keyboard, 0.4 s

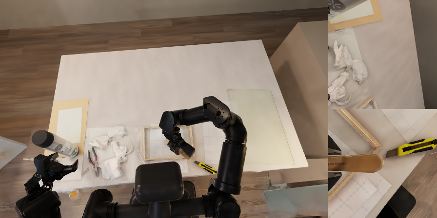R 78 1109 216, 24 95 -20, -68 2 -73, 28. L -476 931 154, 26 59 76, 95 -2 -31, 107. Camera 1184, -1 92 40, 100 1 0

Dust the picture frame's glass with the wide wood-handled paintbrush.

R> d16 f3 s16 x28
